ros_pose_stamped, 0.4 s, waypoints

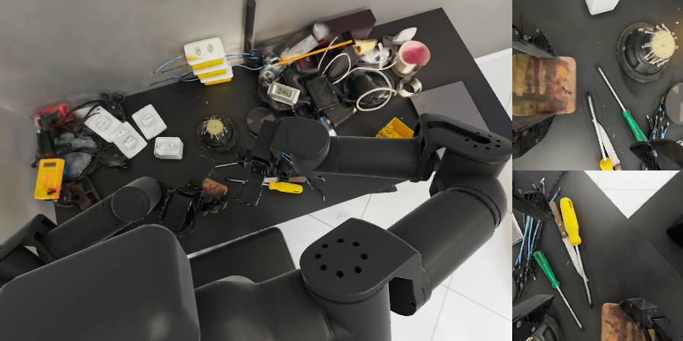R 286 -220 110, 0 0 -100, 64 76 0, 105. L 280 -53 61, 26 -22 -94, -65 -76 0, 85. Camera 105 -143 887, 24 -8 -97, -31 -95 0
right_pose: {position: {x: 0.2861, y: -0.2201, z: 0.1100}, orientation: {x: 0.343, y: 0.939, z: 0.001, w: 0.002}}
right_gripper: {position: 0.1052}
left_pose: {position: {x: 0.2801, y: -0.0534, z: 0.0606}, orientation: {x: 0.924, y: -0.342, z: 0.160, w: 0.060}}
left_gripper: {position: 0.0852}

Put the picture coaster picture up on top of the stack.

right_pose: {position: {x: 0.2861, y: -0.2199, z: 0.1098}, orientation: {x: 0.344, y: 0.939, z: 0.001, w: 0.002}}
right_gripper: {position: 0.1044}
left_pose: {position: {x: 0.2818, y: -0.0549, z: 0.0747}, orientation: {x: 0.923, y: -0.342, z: 0.165, w: 0.061}}
left_gripper: {position: 0.0785}
